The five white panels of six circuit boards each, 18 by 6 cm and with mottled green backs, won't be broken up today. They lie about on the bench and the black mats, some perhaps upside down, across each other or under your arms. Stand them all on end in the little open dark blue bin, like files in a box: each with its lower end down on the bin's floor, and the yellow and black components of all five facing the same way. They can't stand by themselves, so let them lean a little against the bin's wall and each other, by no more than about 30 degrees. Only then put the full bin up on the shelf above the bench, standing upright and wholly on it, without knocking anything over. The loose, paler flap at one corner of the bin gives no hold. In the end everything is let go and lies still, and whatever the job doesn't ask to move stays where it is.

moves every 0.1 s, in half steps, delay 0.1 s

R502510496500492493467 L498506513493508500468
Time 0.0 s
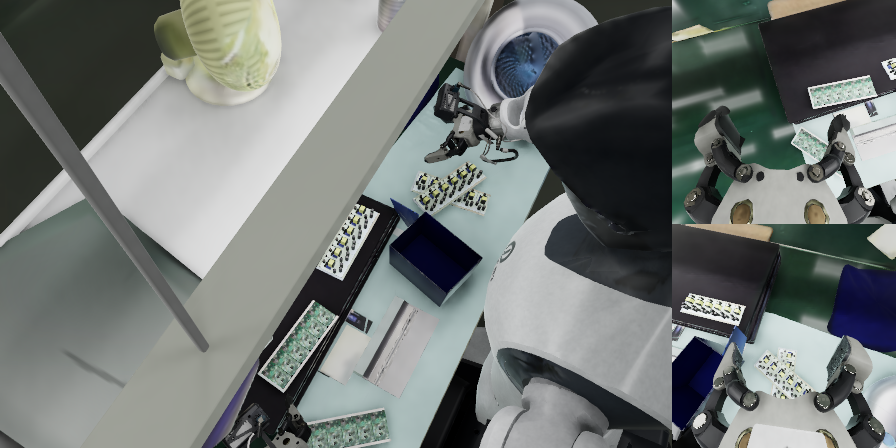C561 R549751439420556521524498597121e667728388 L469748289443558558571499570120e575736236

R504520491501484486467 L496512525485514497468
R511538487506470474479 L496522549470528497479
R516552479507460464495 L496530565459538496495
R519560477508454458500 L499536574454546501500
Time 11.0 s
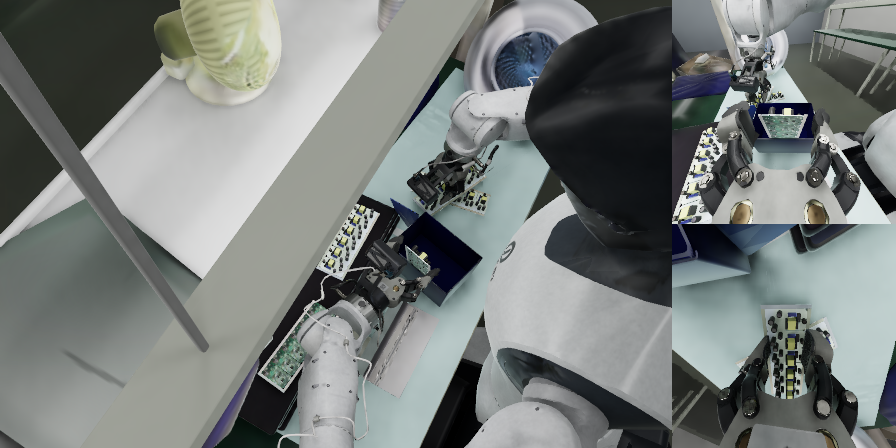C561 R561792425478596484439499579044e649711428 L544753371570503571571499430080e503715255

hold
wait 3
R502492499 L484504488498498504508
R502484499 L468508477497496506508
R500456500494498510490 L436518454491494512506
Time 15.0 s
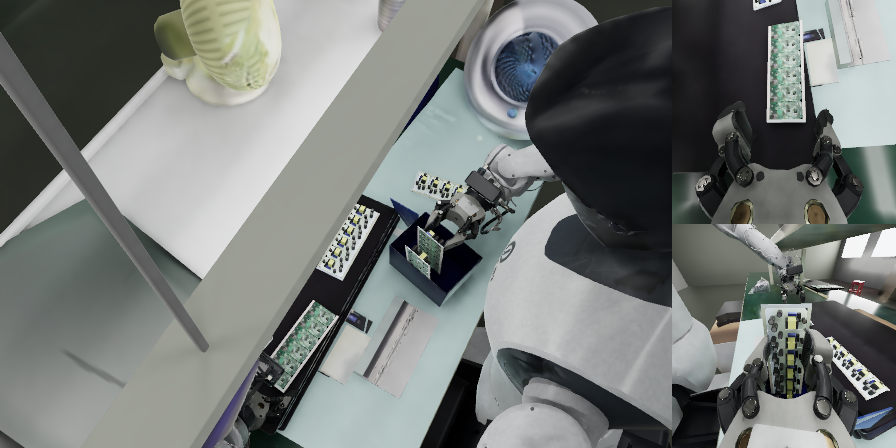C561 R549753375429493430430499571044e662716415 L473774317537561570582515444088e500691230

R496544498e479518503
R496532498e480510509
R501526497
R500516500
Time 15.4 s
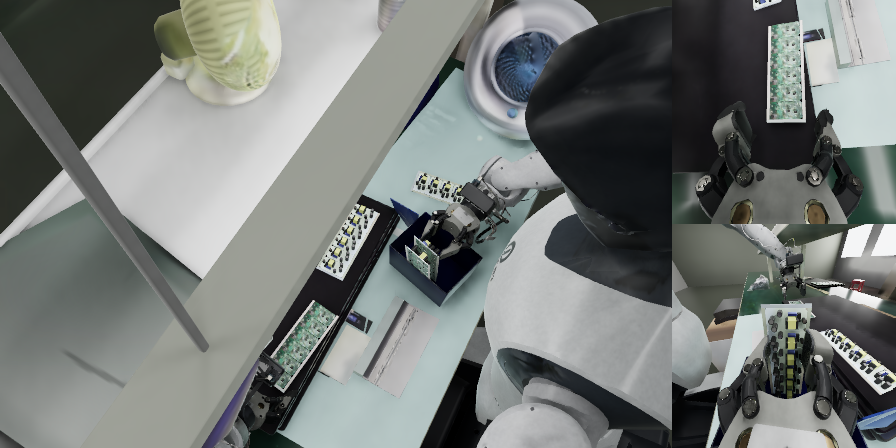C561 R548760375429492430430499571044e659720414 L473774317537561570582515444088e500691230

R499512498
R499506498498498501537
R499502498498498501537e490494515
R499500498500500500531e493490516
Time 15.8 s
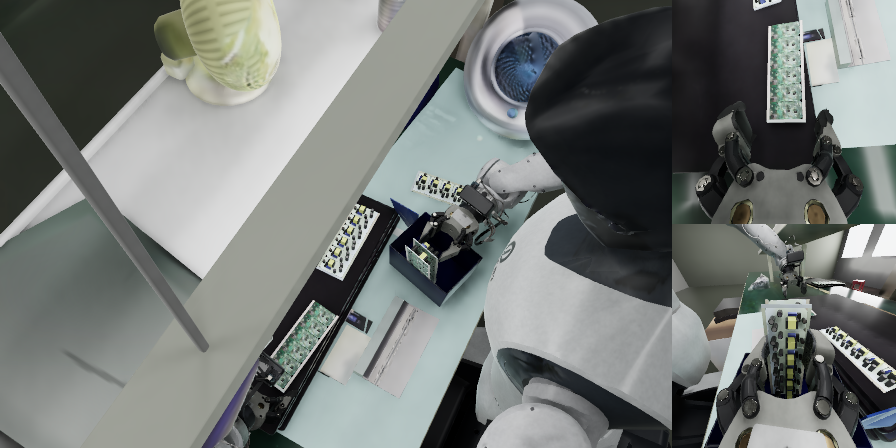C561 R548761374429491430430500571067e658721414 L473774317537561570582515444088e500691230

R502502499502498499512
hold
hold
hold
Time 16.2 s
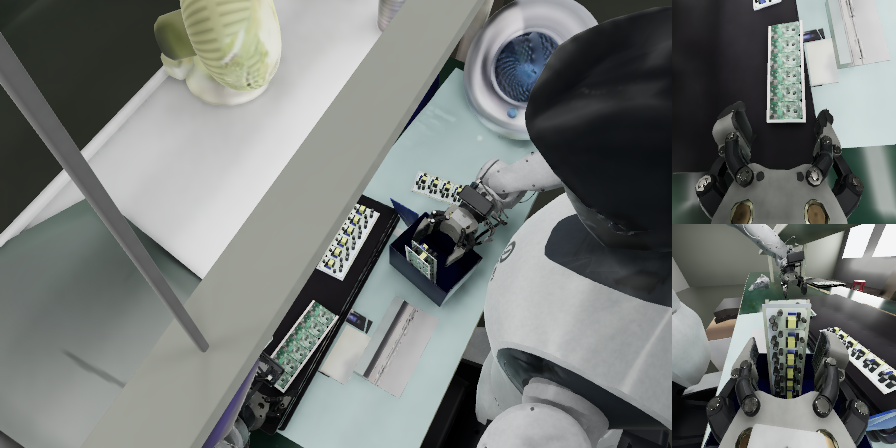C561 R548762374429492430429499571079e657720416 L473774317537561570582515444088e500691230

hold
R506500506
R512498512
R525498523
R532498532
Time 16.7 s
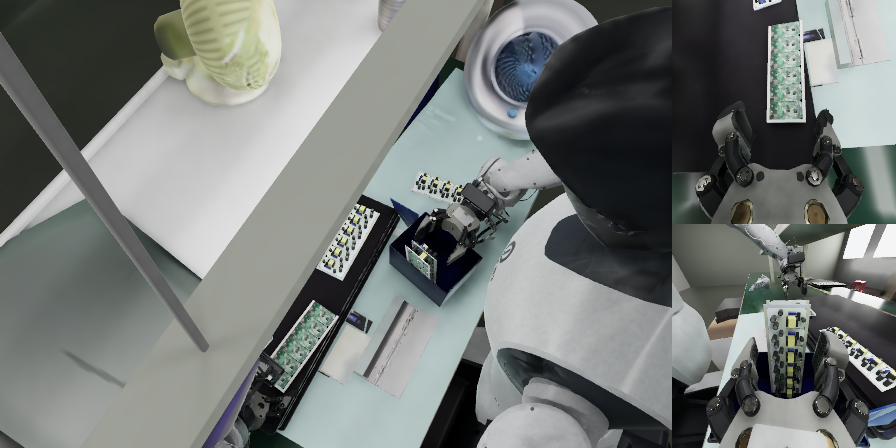C561 R550761377430491429429499571079e658718417 L473774317537561570582515444088e500691230

R530502531
R524502525
R514502513
R505502504
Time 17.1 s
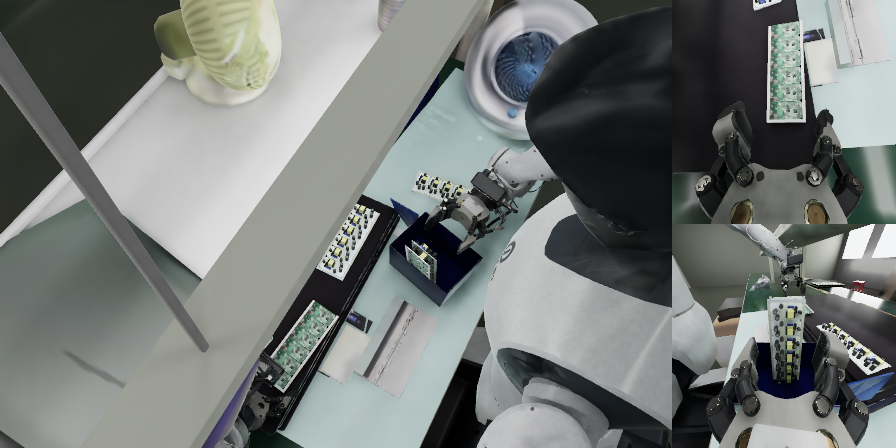C561 R555760381430491430429499571079e659714420 L473774317537561570582515444088e500691230

hold
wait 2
L503510505
L506522510
L512530512
